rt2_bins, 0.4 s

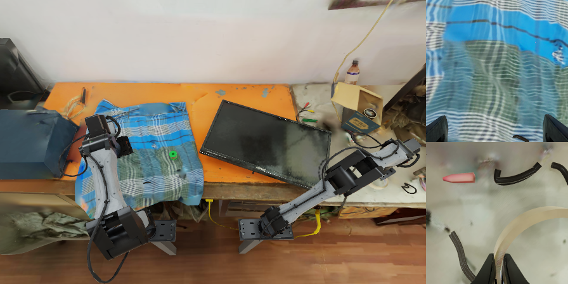R 217 -707 64, 14 -26 -95, -90 -44 -1, 8. L 255 341 192, 44 19 -88, 40 -92 0, 72. Camera -172 2 940, 53 -3 -85, -2 -100 2

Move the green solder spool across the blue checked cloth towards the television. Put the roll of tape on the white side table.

0 128 127 113 129 129 127 251 128 128 128 128 128 128 66
